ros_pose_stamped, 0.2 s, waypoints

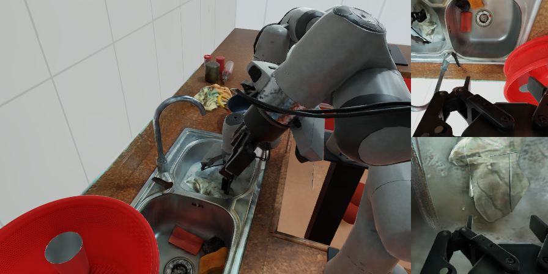R 425 -26 -101, 0 1 -100, -10 -99 -1, 87. L 351 358 393, 48 -3 -88, 0 100 -3, 88. Camera 250 799 793, 26 -75 -60, -94 -33 0
right_pose: {position: {x: 0.4247, y: -0.0263, z: -0.1014}, orientation: {x: -0.999, y: 0.052, z: 0.002, w: 0.004}}
right_gripper: {position: 0.0874}
left_pose: {position: {x: 0.3508, y: 0.3580, z: 0.3932}, orientation: {x: -0.003, y: 0.969, z: -0.016, w: 0.246}}
left_gripper: {position: 0.0876}

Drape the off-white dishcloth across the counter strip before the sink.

right_pose: {position: {x: 0.4310, y: -0.0242, z: -0.1157}, orientation: {x: -0.999, y: 0.051, z: -0.001, w: 0.002}}
right_gripper: {position: 0.0876}
left_pose: {position: {x: 0.3508, y: 0.3580, z: 0.3933}, orientation: {x: -0.003, y: 0.969, z: -0.016, w: 0.246}}
